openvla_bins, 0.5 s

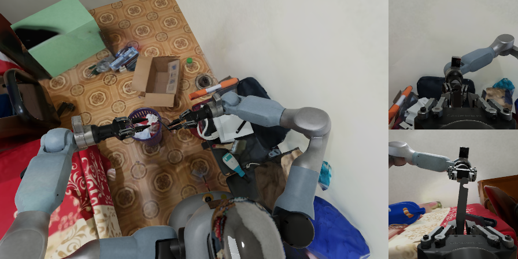R -105 -9 872, -90 38 -20, -43 -79 45, 18. L -186 -26 788, 91 -23 36, 40 75 -53, 33. Camera 1230, 0 -34 -94

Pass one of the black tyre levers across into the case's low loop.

128 128 127 128 127 128 13 138 124 133 126 130 127 84
